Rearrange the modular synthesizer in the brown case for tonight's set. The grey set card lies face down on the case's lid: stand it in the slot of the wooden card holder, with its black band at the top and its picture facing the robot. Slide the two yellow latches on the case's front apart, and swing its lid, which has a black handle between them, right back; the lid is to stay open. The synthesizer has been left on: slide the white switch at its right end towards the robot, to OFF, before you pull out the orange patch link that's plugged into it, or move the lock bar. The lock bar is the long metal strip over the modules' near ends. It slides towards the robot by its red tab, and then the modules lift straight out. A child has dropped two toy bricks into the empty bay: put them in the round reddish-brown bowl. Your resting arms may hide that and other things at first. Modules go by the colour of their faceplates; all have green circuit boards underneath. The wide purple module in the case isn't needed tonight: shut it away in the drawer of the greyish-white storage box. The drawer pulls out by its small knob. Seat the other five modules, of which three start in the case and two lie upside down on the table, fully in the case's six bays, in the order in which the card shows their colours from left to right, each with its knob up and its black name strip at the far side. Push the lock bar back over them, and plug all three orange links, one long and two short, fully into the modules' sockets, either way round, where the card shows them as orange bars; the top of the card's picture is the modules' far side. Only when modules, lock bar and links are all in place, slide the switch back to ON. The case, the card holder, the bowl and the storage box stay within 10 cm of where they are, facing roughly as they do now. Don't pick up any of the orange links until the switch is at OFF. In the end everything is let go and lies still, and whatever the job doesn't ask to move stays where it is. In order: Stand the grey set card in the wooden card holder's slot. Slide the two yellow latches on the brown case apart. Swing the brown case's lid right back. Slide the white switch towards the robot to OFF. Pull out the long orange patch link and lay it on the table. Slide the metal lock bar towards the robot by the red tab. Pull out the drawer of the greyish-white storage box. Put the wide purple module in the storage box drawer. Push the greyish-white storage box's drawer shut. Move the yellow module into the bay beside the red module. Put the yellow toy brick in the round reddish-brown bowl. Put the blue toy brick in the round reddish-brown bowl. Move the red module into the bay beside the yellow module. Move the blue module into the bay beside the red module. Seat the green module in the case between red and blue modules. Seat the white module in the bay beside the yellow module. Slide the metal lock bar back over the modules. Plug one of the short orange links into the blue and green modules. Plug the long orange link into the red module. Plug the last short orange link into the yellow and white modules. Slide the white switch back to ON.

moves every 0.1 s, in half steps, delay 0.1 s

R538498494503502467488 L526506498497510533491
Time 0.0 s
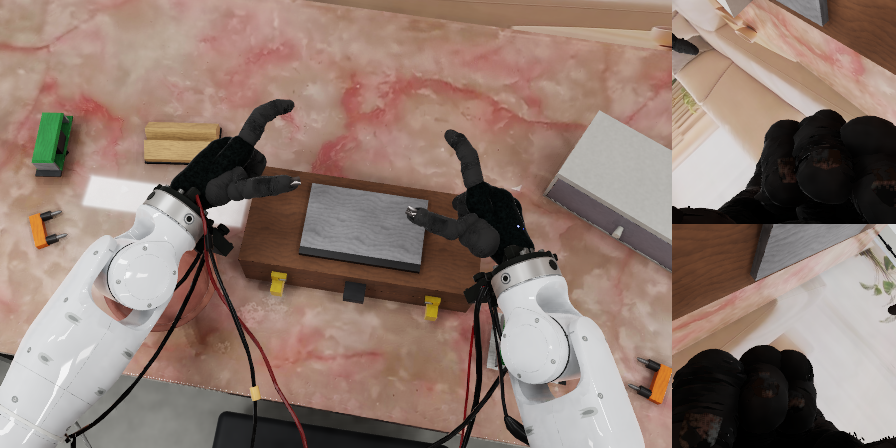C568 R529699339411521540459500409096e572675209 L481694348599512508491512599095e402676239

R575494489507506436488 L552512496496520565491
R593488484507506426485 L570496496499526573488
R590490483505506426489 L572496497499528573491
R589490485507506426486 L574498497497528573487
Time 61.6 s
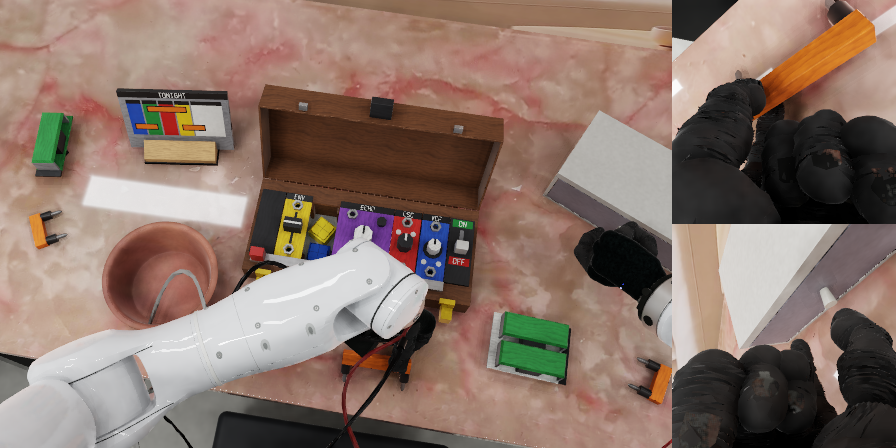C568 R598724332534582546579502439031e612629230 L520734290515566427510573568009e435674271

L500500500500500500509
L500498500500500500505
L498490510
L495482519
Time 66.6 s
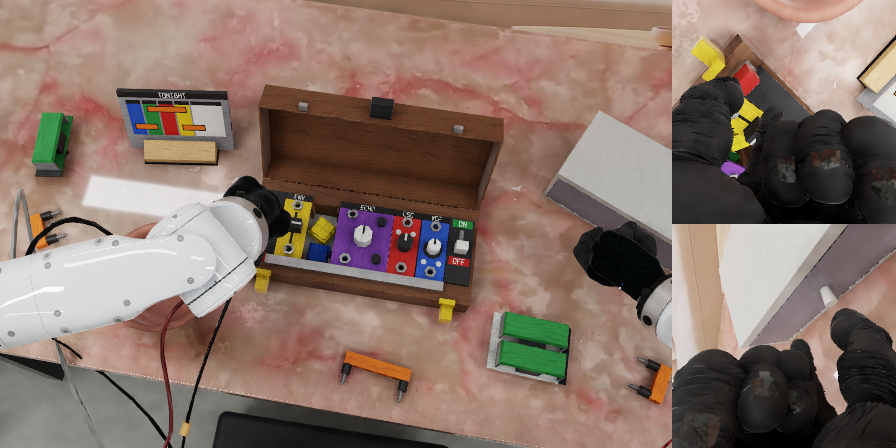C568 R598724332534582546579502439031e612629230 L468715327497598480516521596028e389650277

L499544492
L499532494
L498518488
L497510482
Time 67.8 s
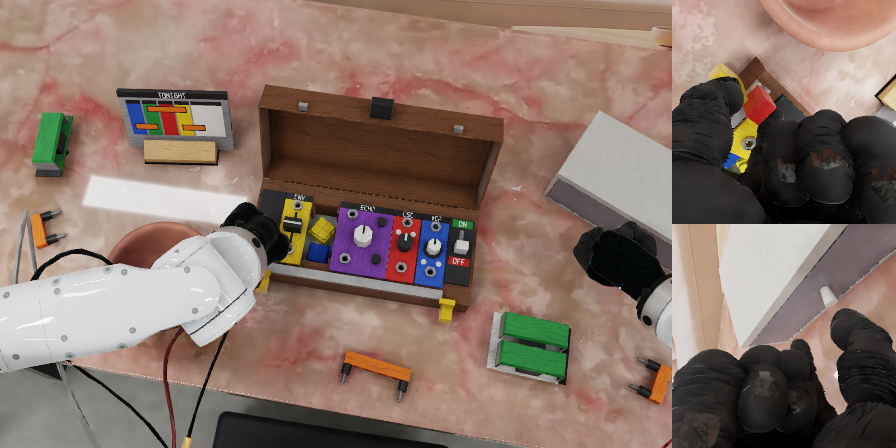C568 R598724332534582546579502439031e612629230 L467722322497598480516520597029e388652274

L498506488
L499506490
L499508490
L499508490
L499506490
L499506490
L500500498
L501494508
L499464508
L498436510
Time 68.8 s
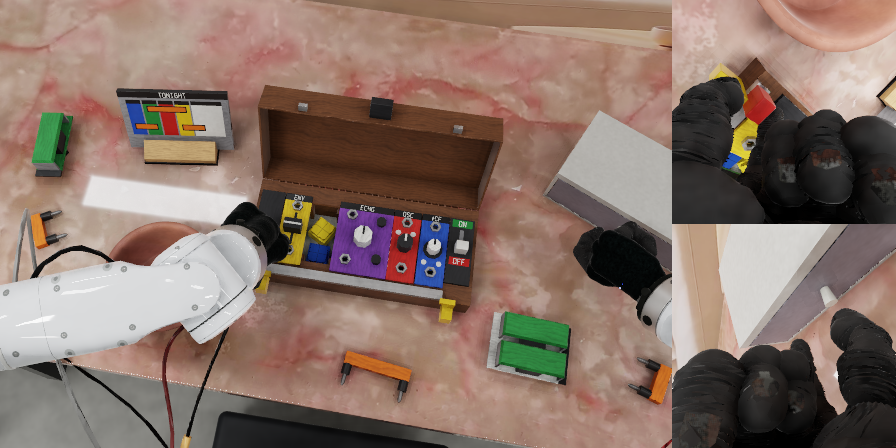C568 R598724332534582546579502439031e612629230 L467721322496598478516522596029e387651274

L471430539525500494505
L441438567549502491505
L419454569551502492500
L419458567551500492500
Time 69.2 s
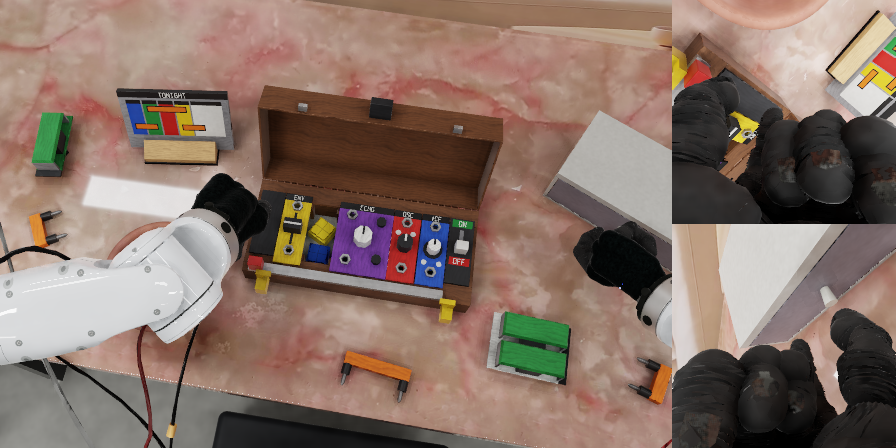C568 R598724332534582546579502439031e612629230 L460708332501600501518499598032e379645270

L417458569551500492500
L417460567549502493500
L412460572549500493500
L412460572551498492500
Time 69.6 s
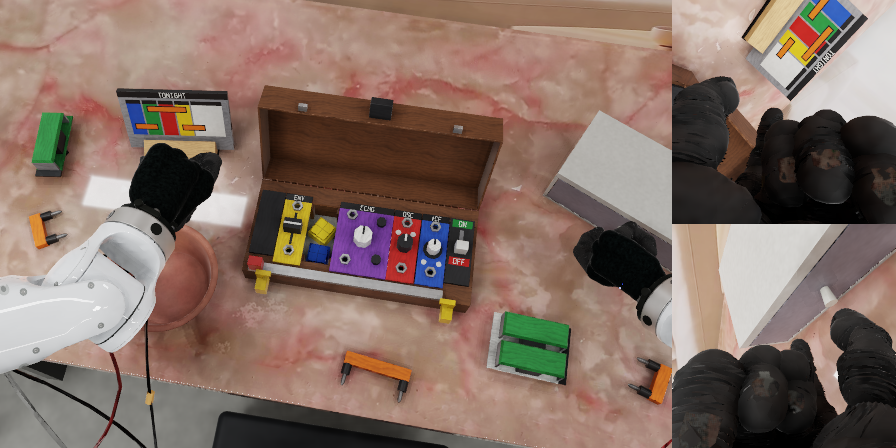C568 R598724332534582546579502439031e612629230 L445699346509592538518461590032e370636261

L446480542530498498500
L477500511506498501500
hold
L500496502
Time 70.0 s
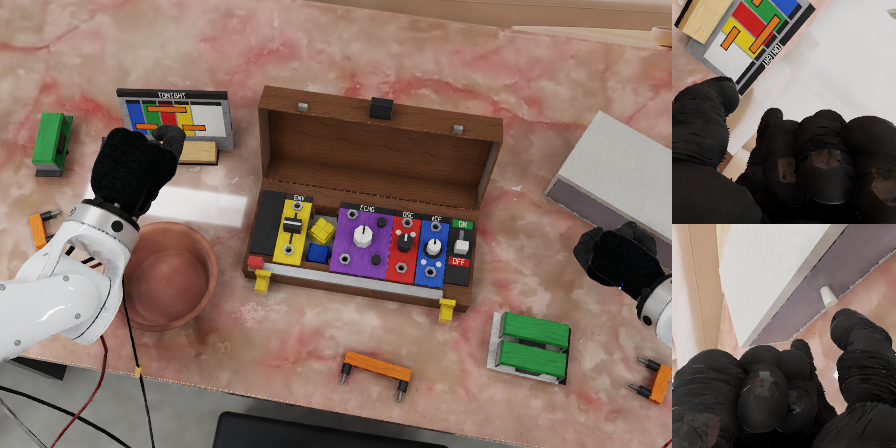C568 R598724332534582546579502439031e612629230 L436695353511584553516446582032e368634258

L500496502
L500496502
L500496502
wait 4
R507516509
R515528518500498500500
R515530516
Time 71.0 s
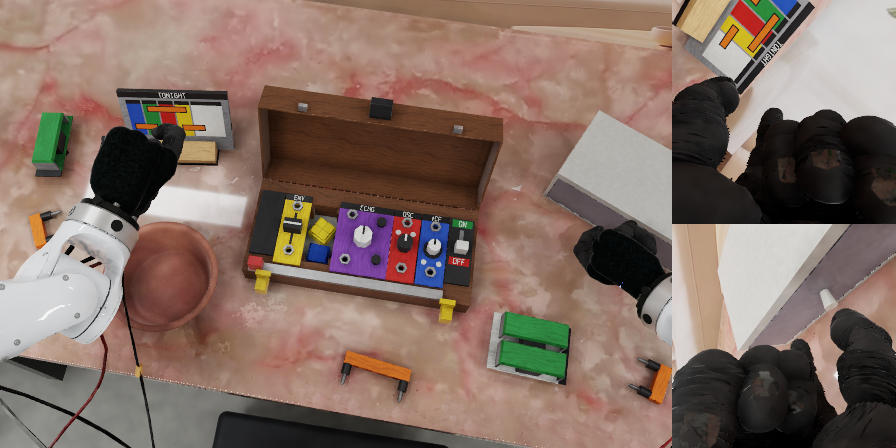C568 R599726333533582547579502439031e611630232 L436695353511584554516445582032e368634258

R512526512
R507522509
R507520507
R507516505
